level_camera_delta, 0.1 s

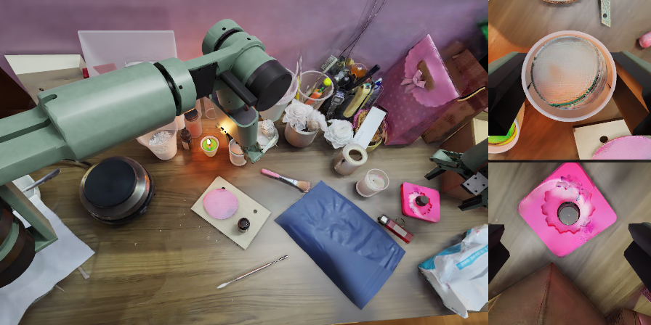R 460 529 189, 0 100 0, -62 0 79, 73. L 21 571 303, 10 99 9, 68 0 -73, 49. Camera 626, 5 91 42, 100 -5 0

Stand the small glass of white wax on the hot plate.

R500500500500500500502 L500491500500500500494
